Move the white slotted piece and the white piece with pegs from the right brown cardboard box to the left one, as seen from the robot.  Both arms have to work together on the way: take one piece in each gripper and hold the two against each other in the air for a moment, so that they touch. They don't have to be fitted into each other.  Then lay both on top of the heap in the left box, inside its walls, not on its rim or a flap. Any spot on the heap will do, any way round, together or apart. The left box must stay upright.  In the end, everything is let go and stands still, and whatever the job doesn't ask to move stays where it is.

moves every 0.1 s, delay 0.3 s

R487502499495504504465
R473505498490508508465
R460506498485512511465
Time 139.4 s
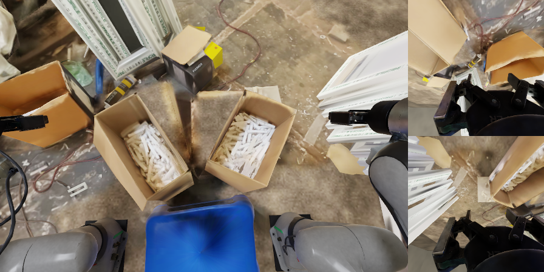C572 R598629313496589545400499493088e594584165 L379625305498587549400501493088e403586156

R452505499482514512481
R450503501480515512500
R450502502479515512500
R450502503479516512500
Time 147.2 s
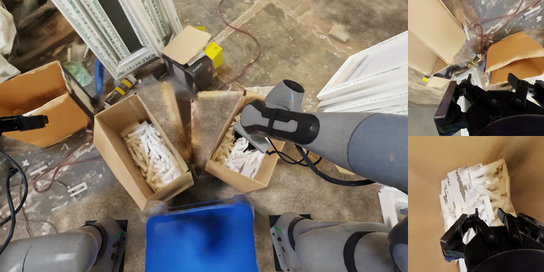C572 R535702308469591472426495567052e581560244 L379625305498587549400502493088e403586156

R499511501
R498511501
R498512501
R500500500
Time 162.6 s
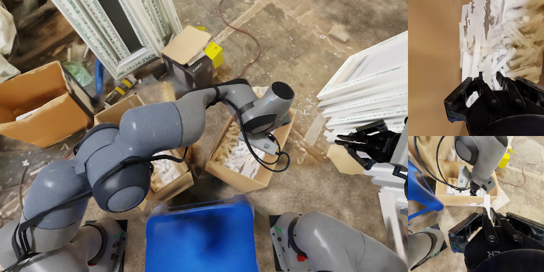C572 R594634296451578540546484587014e561587169 L549705313497599484411505546032e448606272

L501501497499500499486
L501501498499500499486
L501501498
L501501498
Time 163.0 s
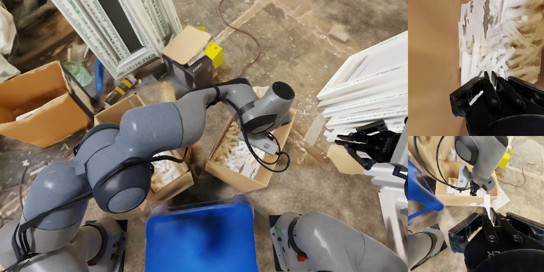C572 R594634296451578540546484587014e561587169 L549705313497599485411504546014e448606271

L501501498
hold
hold
hold
hold
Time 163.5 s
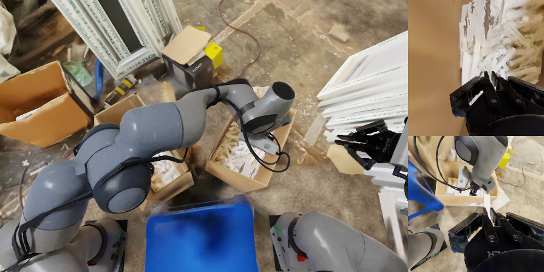C572 R594634296451578540546484587014e561587169 L549705313497599484411505546014e448606271

hold
L500486500
L499471500
L499465501
L497453502
L494446502
L493441501501501501490
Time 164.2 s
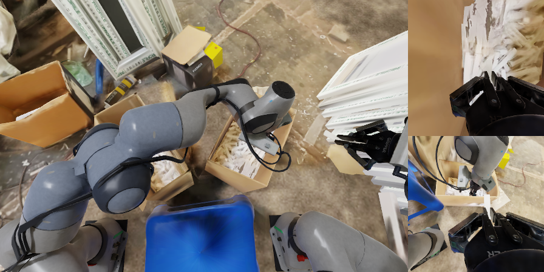C572 R594634296451578540546484587014e561587169 L550703312499599483411506546014e448605271

L493451502
L492451502501500500490
Re496498504 L490451502500499499490
Re495498505 L488448503500499499490
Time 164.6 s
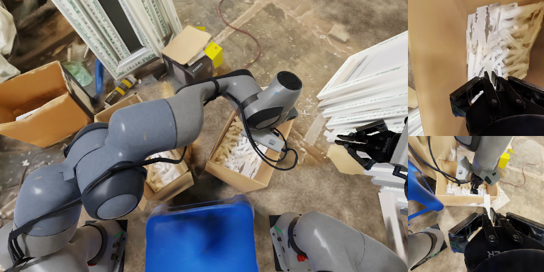C572 R594634296451578540546484587014e561587169 L550691313500599485411507546014e446600269

L487456502500499499490
L480456502500494499490
L474457500499489499490
L470458500498486499490
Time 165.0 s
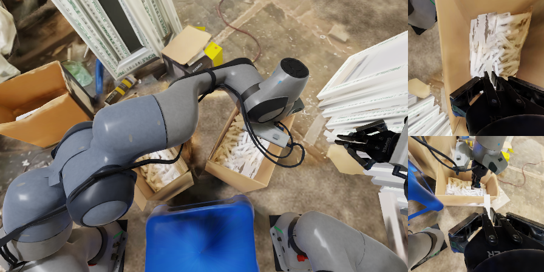C572 R594634296452578540546484587014e561587169 L550678314503599486411509545014e443594267

L464459500497481500490
L461461500496477500490
L459466500495474500490
L459469499495473500490
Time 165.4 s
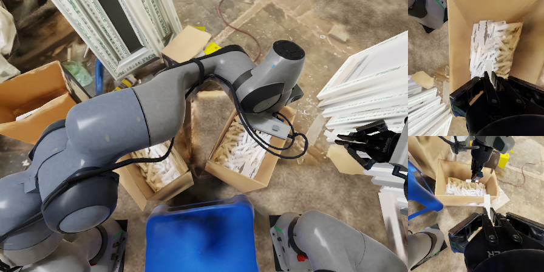C572 R594634296452578540546484587014e560587170 L545667315507598484408513536014e438587265

Re496497505 L459471499494472500490
Re496497506 L459472498494472501490
L460472498494472501490
L460472499493473502490
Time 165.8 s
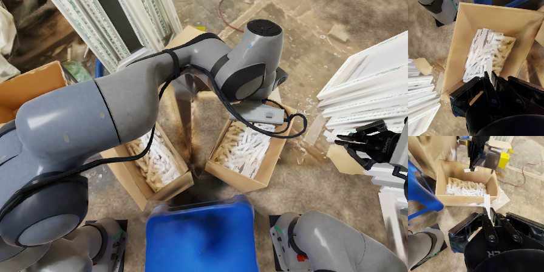C572 R594634296451578540546484587014e560587170 L537659316513597480403516516014e430580262

L463473499493473502490
L465474499492473503490
R485498502 L470477497492475503490
R470498503 L475480495492478503490
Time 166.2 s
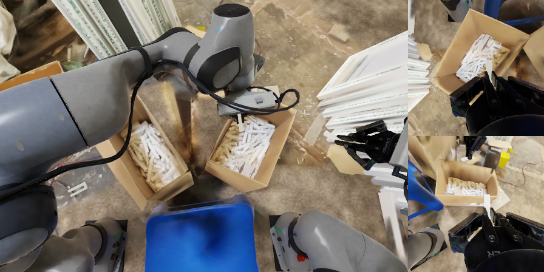C572 R594634296451578540546484587014e558586171 L526651317520595475402518487014e422572257

R460499503 L479482493492481504490
R453500501 L483484492492482504490
R449500499e490539473 L485484492492482504490
R449500496e491543470 L486484492492483504490
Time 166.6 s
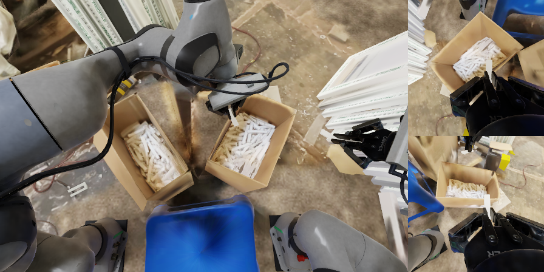C572 R590634297450577539545485588014e557587171 L518645318528592473410516459014e417568252

R449501495501503499490 L488485491491483504490
R450502495501504499490 L489485491490483504490
R452502495501504500490 L491486491491484504490
R453502496502504500490 L493487491490484504490
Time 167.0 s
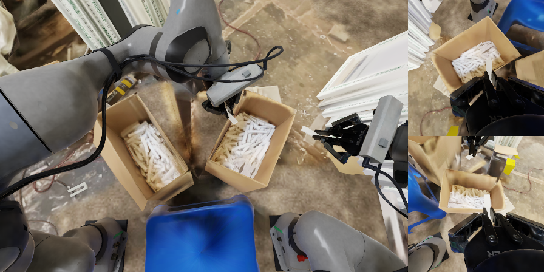C572 R578633299449578537543486589014e555590169 L516643318532590471417511445014e415567250

R454502497502504500490 L495487490490484504490
R457502499503505500490e504536476 L496488490490484504490
R459501502503505500490e504530480 L497488490490484505490
R464501504503505499490 L497488490490485505490
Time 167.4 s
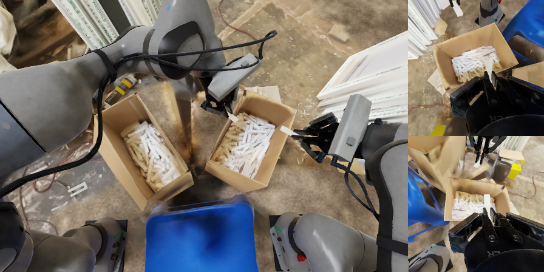C572 R561634300449578536542487590014e554597164 L516641318536587468429504430014e414566249

R470500505502505499490 L497488490490486505490
R478498504502505500490 L496489490492489504490
R481495505502505500490 L499489489493490504490
R484494506502505501490 L502490487493491504490
